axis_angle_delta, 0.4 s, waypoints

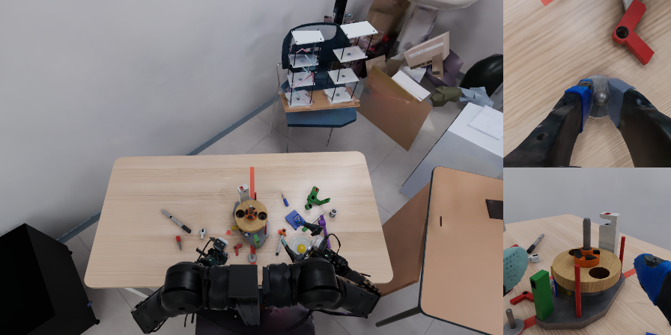R 228 -141 180, 60 78 16, 79 -61 -1, 84. L 199 109 26, 52 -35 -78, -55 -84 0, 8. Camera -131 -18 1224, 52 1 -86, -2 -100 -2

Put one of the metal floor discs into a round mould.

right position: 0.0 0.0 0.0; gripper: 8.3
left position: 1.2 -1.2 5.3; rotation: -0.91 0.29 0.31 9.0; gripper: 0.0
